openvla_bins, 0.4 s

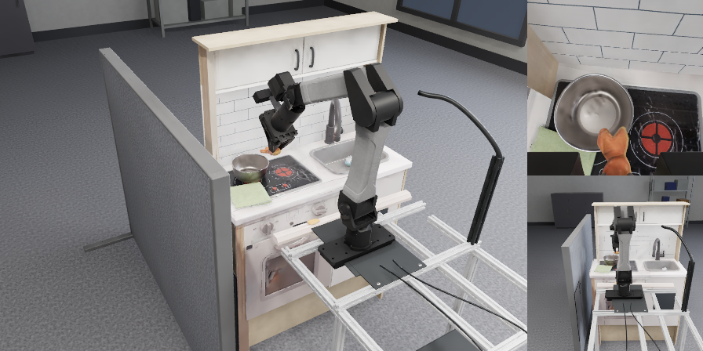R 32 -72 1399, -37 40 84, 82 -29 50, 17. Camera 801, 1 -85 -53

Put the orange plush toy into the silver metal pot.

94 129 152 126 126 125 37
